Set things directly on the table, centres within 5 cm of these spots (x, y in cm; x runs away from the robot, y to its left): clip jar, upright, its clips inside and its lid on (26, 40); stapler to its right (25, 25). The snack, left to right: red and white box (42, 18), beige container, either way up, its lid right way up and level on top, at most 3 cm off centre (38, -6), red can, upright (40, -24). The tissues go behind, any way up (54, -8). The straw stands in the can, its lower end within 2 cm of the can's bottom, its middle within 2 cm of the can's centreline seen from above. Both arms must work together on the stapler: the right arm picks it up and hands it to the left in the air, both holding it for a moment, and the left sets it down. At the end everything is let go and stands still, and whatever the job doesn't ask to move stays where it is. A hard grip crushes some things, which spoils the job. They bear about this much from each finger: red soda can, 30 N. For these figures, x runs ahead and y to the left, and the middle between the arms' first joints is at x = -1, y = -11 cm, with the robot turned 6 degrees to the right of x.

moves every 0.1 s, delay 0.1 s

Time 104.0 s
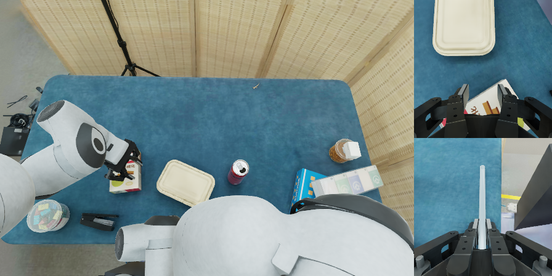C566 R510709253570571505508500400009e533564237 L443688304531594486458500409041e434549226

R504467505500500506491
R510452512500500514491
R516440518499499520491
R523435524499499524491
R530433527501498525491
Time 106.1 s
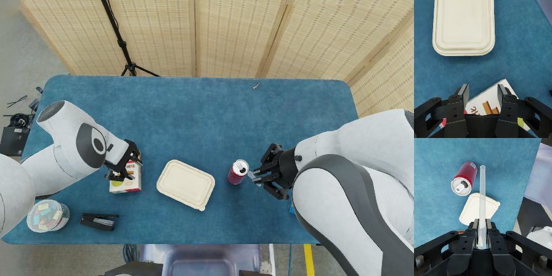C566 R535639287455589505500506400009e571552168 L443688304531594486458500409041e434549226

R507458528500494530491
R507473531500494529491
R503497525500495521491
R498512519500495513491
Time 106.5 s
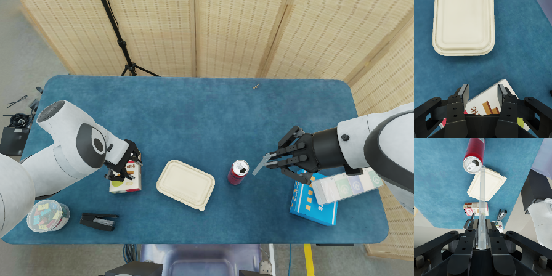C566 R539627293432573505499506400009e575551173 L443688304531594486458500409041e434549226

R493518512500495507491
R490515508501495504491
R491510507502496504491
R494506507503497503491
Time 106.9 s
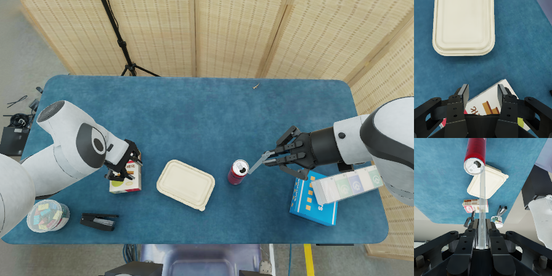C566 R539634295428569502500503400009e574549181 L443688304531594486458500409041e434549226

R495504508504498503491
R496504507504498503491
R495505506504498504491
R495506506503498504491
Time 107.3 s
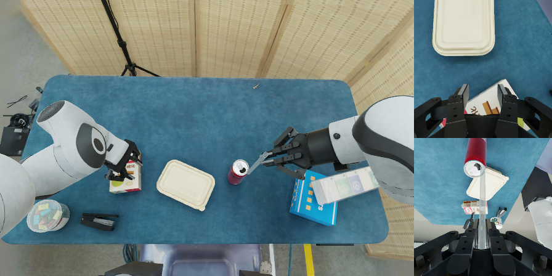C566 R539637296428569502501503400009e574548184 L443688304531594486458500409041e434549226

R495505505503498504491
R495502505503498503491
R495499505504498503491
R495497505504498503491
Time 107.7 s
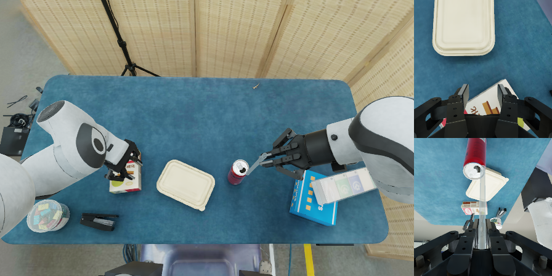C566 R539639296428569501502503400009e573548185 L443688304531594486458500409041e434549226

R495496505504499503491
R495496505504499503491
R496497504503499502491
R497499502
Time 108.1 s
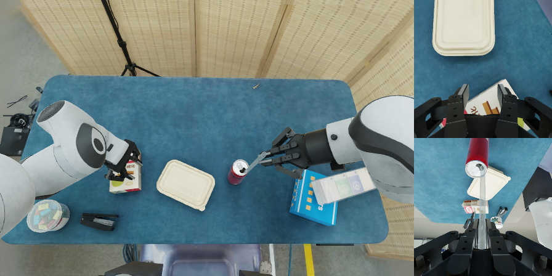C566 R538638297427568502502505400009e573548186 L443688304531594486458500409041e434549226

R498500501
hold
hold
hold
